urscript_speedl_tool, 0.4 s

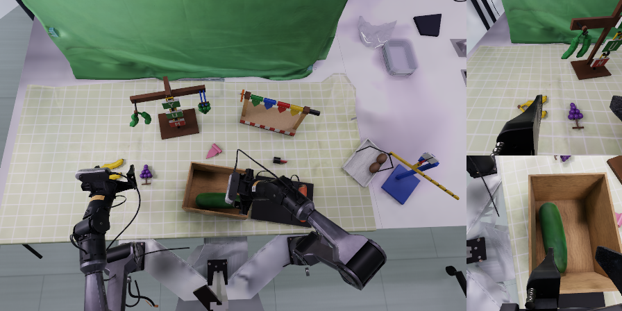R 54 918 163, -50 86 10, 17 -2 99, 63. L -319 853 220, -3 57 82, 100 0 4, 97. Camera 1045, 5 95 30, 100 -6 0

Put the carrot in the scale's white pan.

speedl(in_tool([-0.197, 0.091, -0.104, -0.52, -0.04, 0.92]), a=5) # right
rq_move(61) # right
speedl(in_tool([0.000, 0.000, 0.000, 0.00, 0.00, 0.00]), a=5) # left
rq_move(0) # left
